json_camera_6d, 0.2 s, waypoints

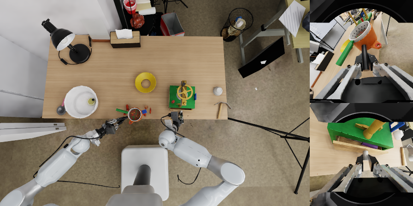R 189 73 1095, 40 -46 79, 89 -3 -46, 17. L -211 105 1013, 73 -46 51, 28 88 39, 17. Camera 1127, 0 -13 -99
{"right": {"position": [0.189, 0.073, 1.095], "rotation": [-0.233, -0.888, -0.396, 0.886, -0.026, -0.464], "gripper": 0.017}, "left": {"position": [-0.211, 0.105, 1.013], "rotation": [0.622, 0.142, -0.770, 0.281, 0.877, 0.389], "gripper": 0.017}}

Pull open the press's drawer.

{"right": {"position": [0.188, 0.103, 1.091], "rotation": [-0.234, -0.889, -0.395, 0.885, -0.026, -0.465], "gripper": 0.000}, "left": {"position": [-0.211, 0.105, 1.013], "rotation": [0.621, 0.142, -0.770, 0.281, 0.878, 0.388], "gripper": 0.000}}
